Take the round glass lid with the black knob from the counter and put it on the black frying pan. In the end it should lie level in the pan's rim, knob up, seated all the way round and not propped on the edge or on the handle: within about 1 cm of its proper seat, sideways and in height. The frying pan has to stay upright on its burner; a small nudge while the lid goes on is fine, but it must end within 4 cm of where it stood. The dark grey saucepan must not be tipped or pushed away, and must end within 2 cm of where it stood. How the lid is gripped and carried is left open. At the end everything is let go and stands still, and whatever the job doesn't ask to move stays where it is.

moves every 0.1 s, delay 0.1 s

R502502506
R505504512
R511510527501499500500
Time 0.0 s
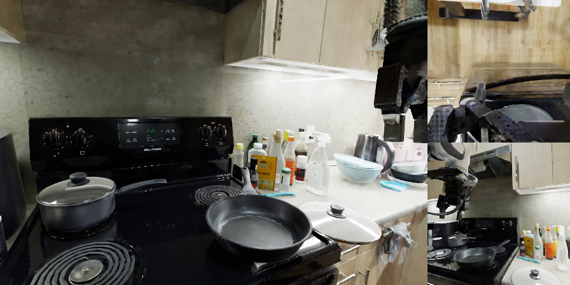C512 R574522328499599483412491454087e637452238

R517515542502498500500
R525522560503497500500
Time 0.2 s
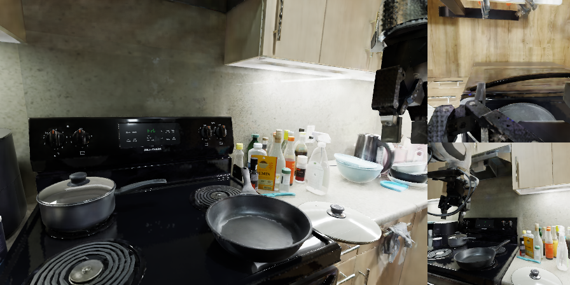C512 R575523332499599484412492454087e636452240

R530527573503496499500
R532529581503496499500
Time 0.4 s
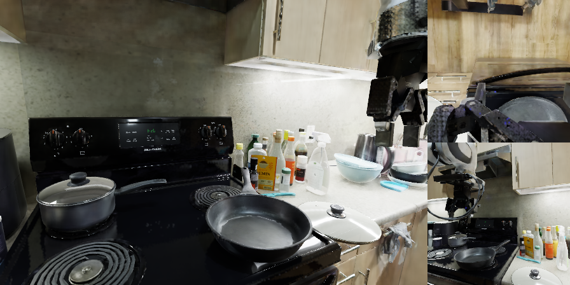C512 R579527340498599487412492453087e635450244

R532528585503496499500
R532528587503495499500
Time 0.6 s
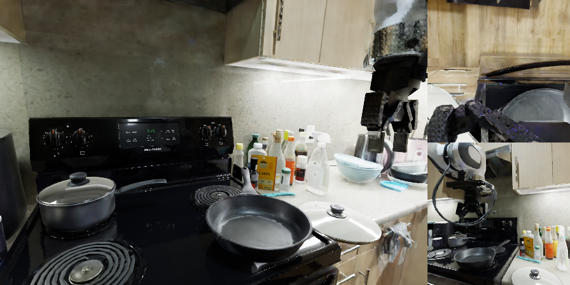C512 R584532352498599488413493451087e632449250

R532527589503495498500
R532528589503495498500
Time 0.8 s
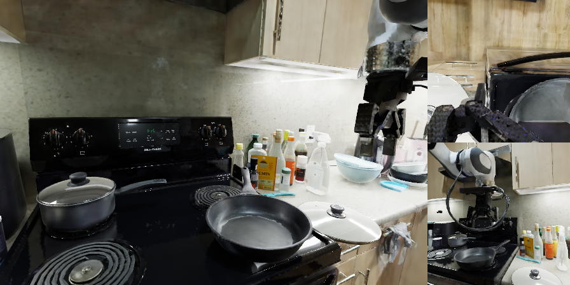C512 R588537363498600490414493450087e629448259

R532529589504495498500
R532532588504495498500
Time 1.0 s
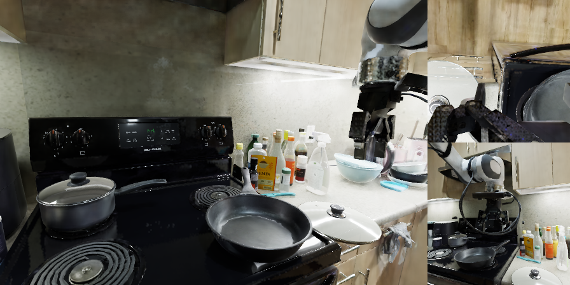C512 R593541375498600492415494448087e626448267

R532535588504495498500
R531539586503495498500
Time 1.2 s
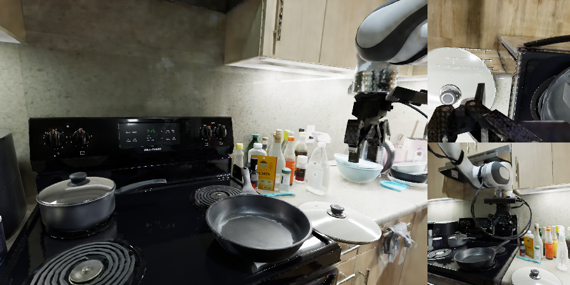C512 R597546386498600495415496447087e623450277

R530542585503495498500
R527548582503495499500
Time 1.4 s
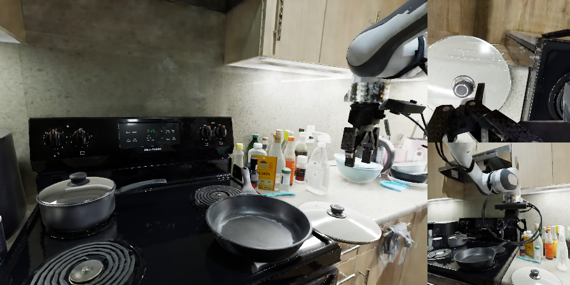C512 R601551395500600496416498445087e621451284

R525552580503496500500
R521555572503496501500
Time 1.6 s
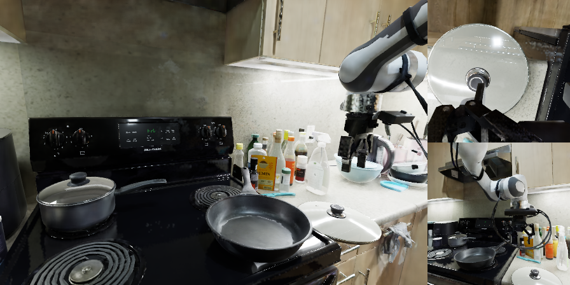C512 R606560408501600498418500443087e618456296

R519555565502497501500
R514549554
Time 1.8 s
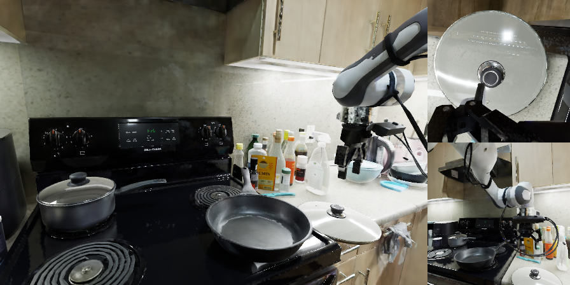C512 R609567414501600499418500443087e617460303

R510543545
R506530535
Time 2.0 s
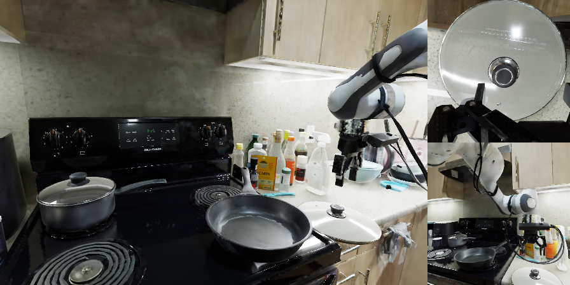C512 R612577422502600499419501442087e615466311

R503521527
R500509520
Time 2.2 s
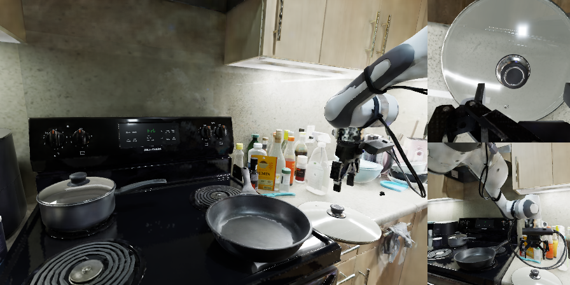C512 R613580424502600499419501442087e615468315

R499502514501499503500
R498498511502499503500
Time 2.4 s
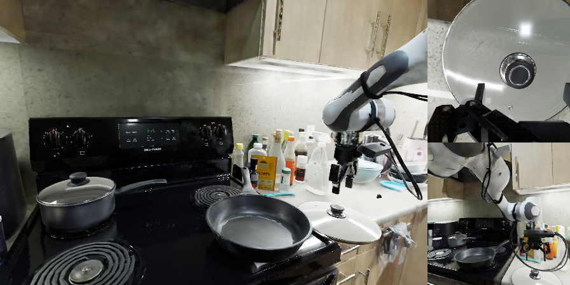C512 R613583426502600499419501442087e615470317

R498497509501499503500
R498497508
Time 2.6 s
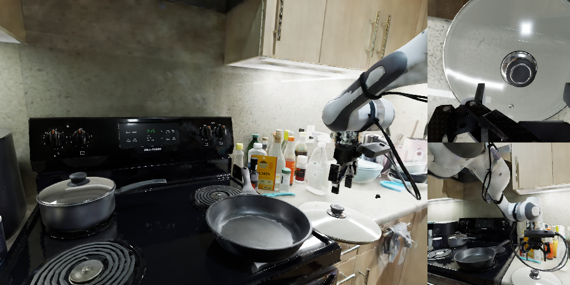C512 R613583427502600499419501442087e615470317

R498497507
R499498506
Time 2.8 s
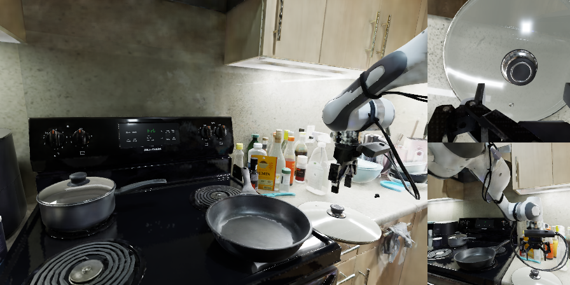C512 R613582427501600500419501441087e615471317

R499500504
R499501501
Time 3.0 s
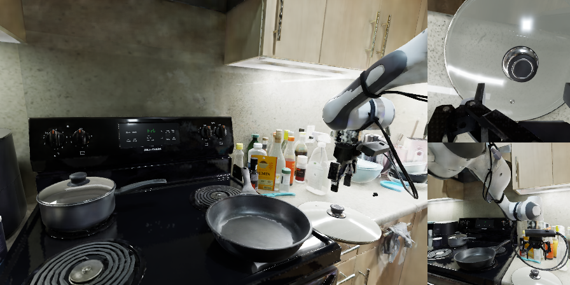C512 R613582429500600500419500441087e615471317

hold
hold
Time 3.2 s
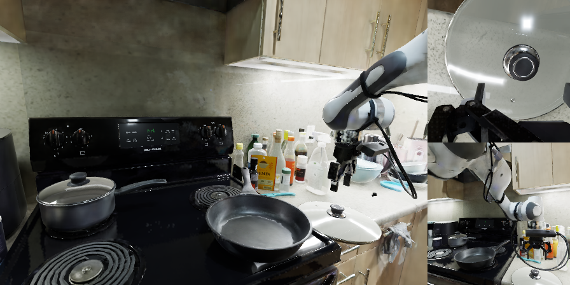C512 R613582429500600500419500441087e615471318

hold
hold
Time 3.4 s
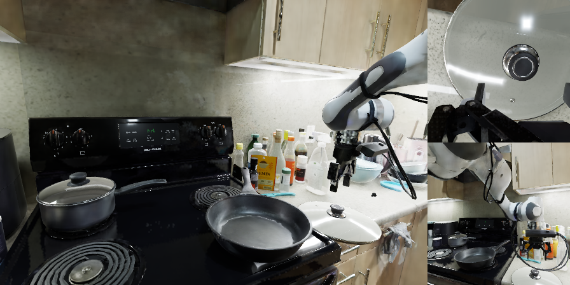C512 R612582429499600500419500441087e615471318

R500499498
R500499498
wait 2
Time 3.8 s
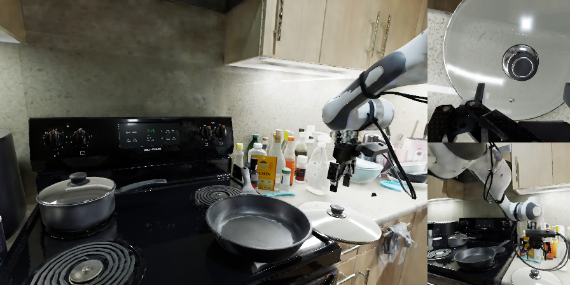C512 R612582429499600500419499441087e615471318

hold
R500505498
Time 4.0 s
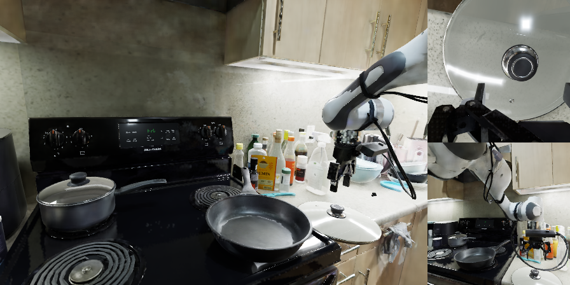C512 R612582429499600500419499441087e615471318

R499510496
R498523494
R497535492
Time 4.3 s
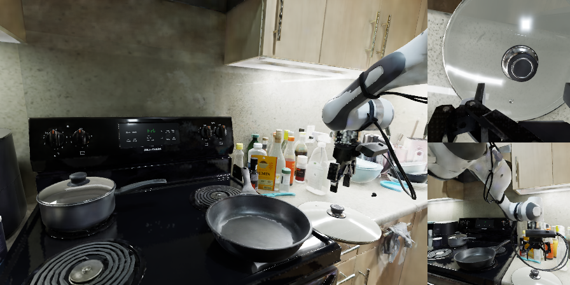C512 R612583428500600499419499441087e615472318

R497540493
R498541496
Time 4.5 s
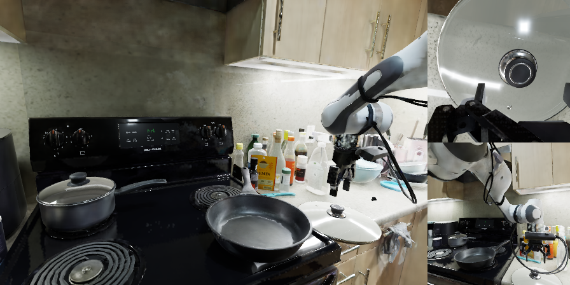C512 R612589426499600497419498441087e614473319

R499535499
R500528500503501500500
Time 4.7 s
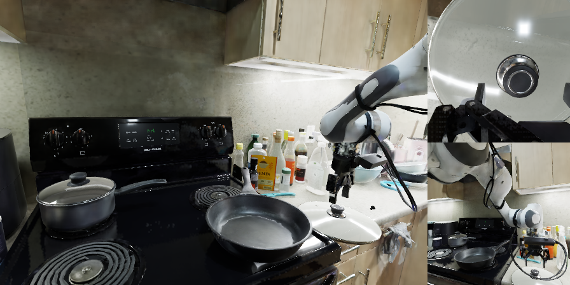C512 R611593426500600497419498441087e614474321

R500520501503501500500
R500514501503500500500
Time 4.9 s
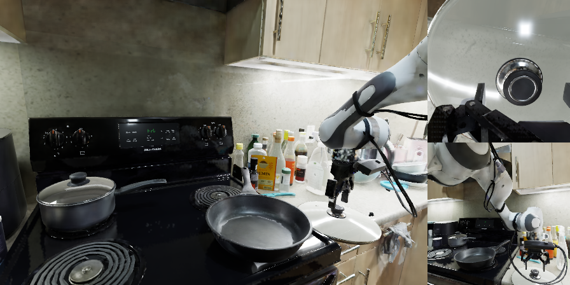C512 R611597426500600497419498441087e614476322

R500508501503500500500
R500505501503500500500
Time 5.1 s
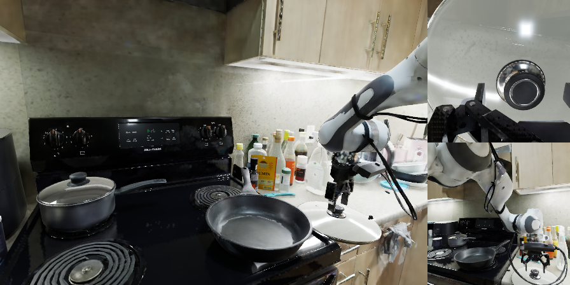C512 R611599426500600497419498441087e614477323

R500503501503500500500
R500503501503500500500
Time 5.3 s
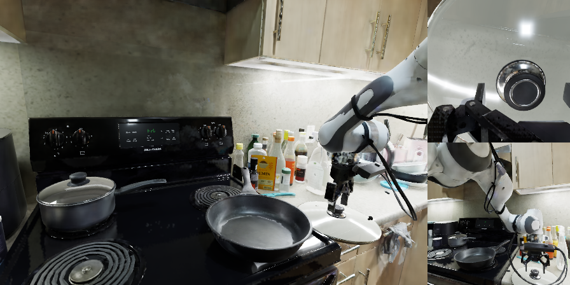C512 R611599426500600497419498441087e614477323

R500503501
R500503500
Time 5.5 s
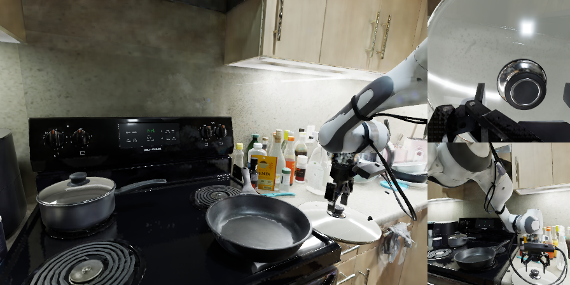C512 R611599426500600499419499441087e614477323

R500502499
hold
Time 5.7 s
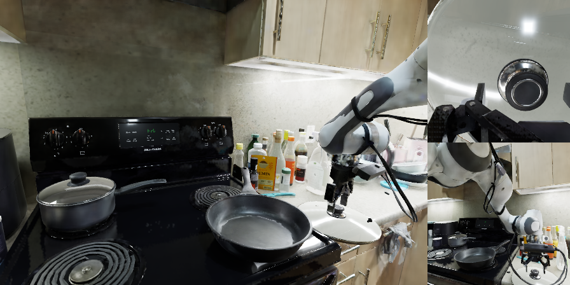C512 R611600426500600499419500441087e613477323

R500498499
R500498499
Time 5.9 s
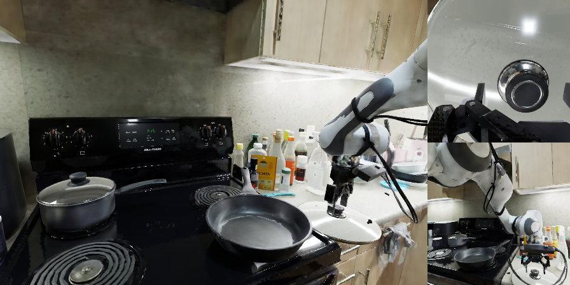C512 R611600426500600500419500441087e613477323

R500497499
R500497499
R500498499
R500498498
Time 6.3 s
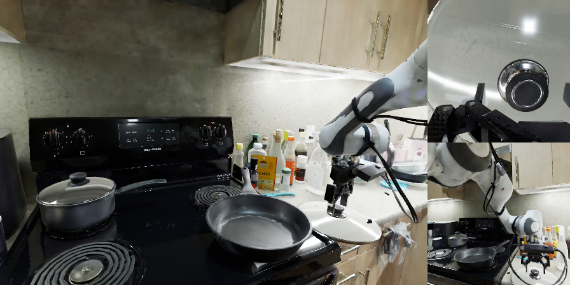C512 R611600427500600500419500441087e614476322

R500499498
hold
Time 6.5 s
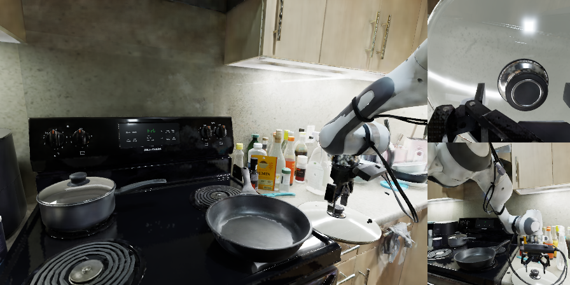C512 R611600426500600500419500441087e614476322

hold
hold
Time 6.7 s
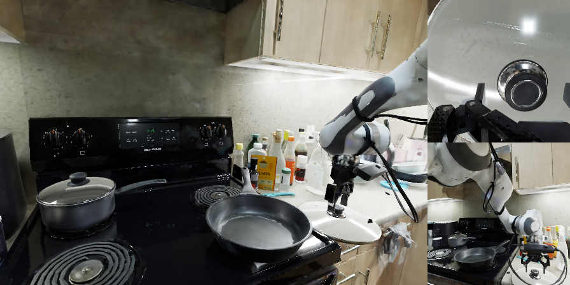C512 R611600426500600500419500441087e614476322

hold
R500500500500500500460
R500500500500500500460
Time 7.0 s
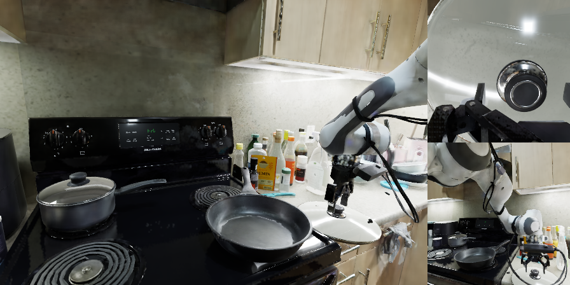C512 R611600426500600500419500441086e614476322

R500500500500500500460
R500500500500500500460
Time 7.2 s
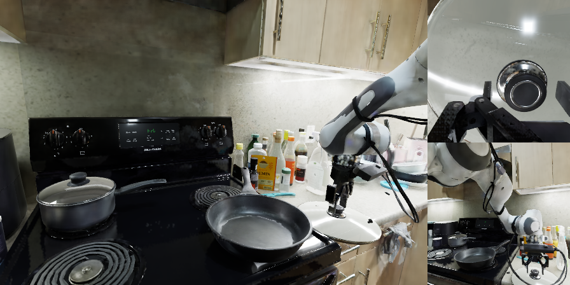C512 R611600426500600500419500441064e614476322

R500500500500500500460
R500500500500500500460
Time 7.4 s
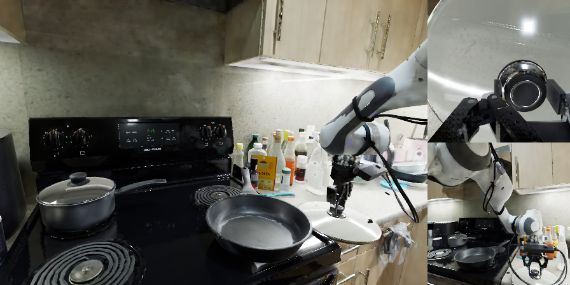C512 R611600426500600500419500441046e614476322

R500500500500500500460
R500500500500500500460
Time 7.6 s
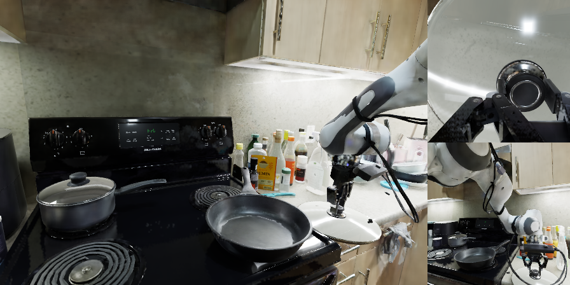C512 R611600426500600500419500441046e614476322

R500500500500500500460
hold
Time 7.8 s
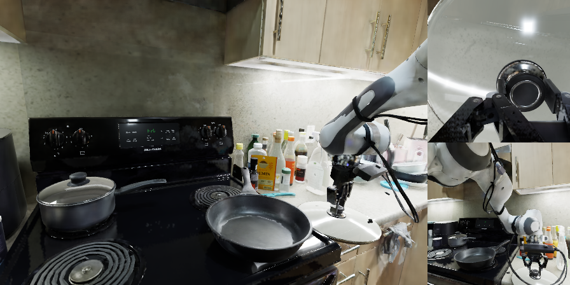C512 R611600426500600500419500441046e614476322

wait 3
R500493500
R500486500
R500468500
R500449500
R500424499
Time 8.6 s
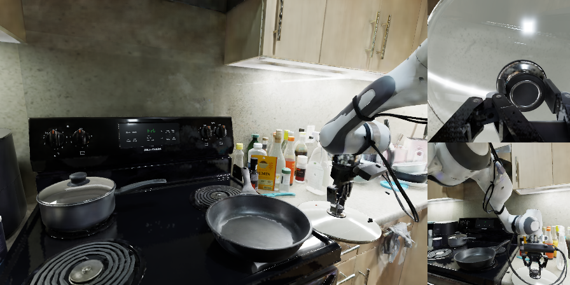C512 R611597426499600500419499441046e614474321

R500405499
R491398493
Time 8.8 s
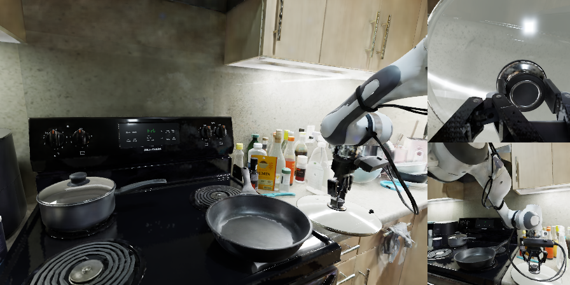C512 R610587426498600500419498441046e615471317

R483398488
R464417476500501497490
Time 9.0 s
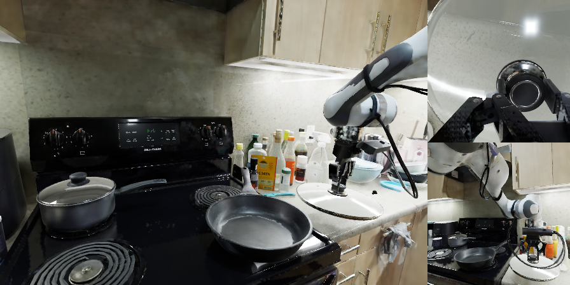C512 R608572424496600500420497440046e616466312

R447435467500501496490
R433460459500501496490
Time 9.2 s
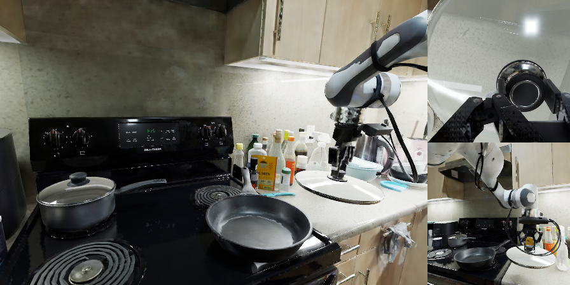C512 R603563422496600500420497440046e616463307

R427478453499502496490
R426489451499502496490
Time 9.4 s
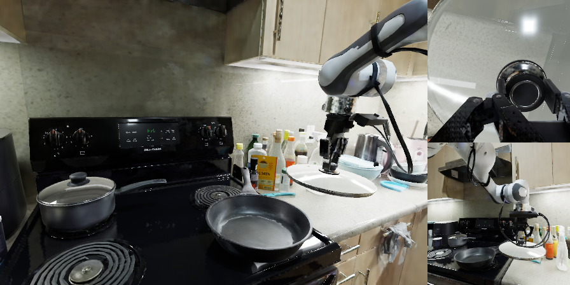C512 R592558416496600500420497440046e614460302

R429493451500502496490
R431492453501502496490
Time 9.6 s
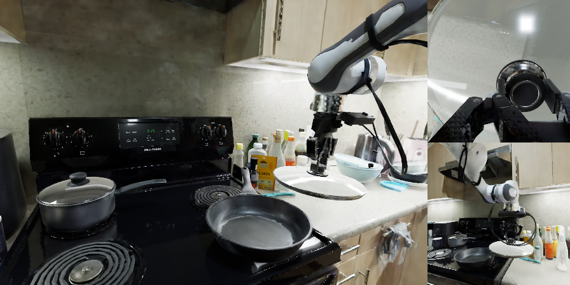C512 R579557408496600498420496440046e612458298

R432491455502502496490
R432489457503502497490
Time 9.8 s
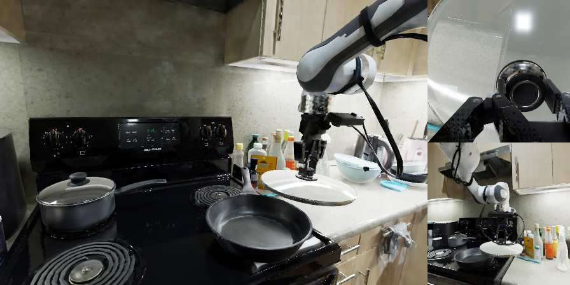C512 R564558398497600497420496440046e610456294

R430489459504503497490
R434492463504503497490
